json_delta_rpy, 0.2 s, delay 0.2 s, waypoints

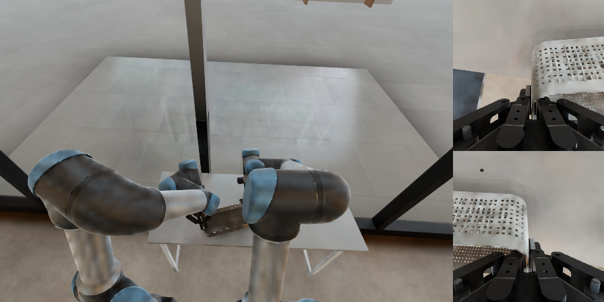R 415 -124 71, -58 -12 -80, 31 -95 -9, 3. L 337 100 73, -53 -25 -81, 33 -94 8, 3. Camera -68 2 1003, 68 2 -73, 5 -100 3

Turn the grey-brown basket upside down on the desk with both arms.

{"right": {"position": {"x": 14.4, "y": -7.3, "z": 16.0}, "rotation": {"roll": 10.3, "pitch": -28.1, "yaw": -8.9}, "grip": 0.00}, "left": {"position": {"x": 39.9, "y": 2.0, "z": 15.0}, "rotation": {"roll": 10.5, "pitch": -28.2, "yaw": -8.8}, "grip": 0.00}}
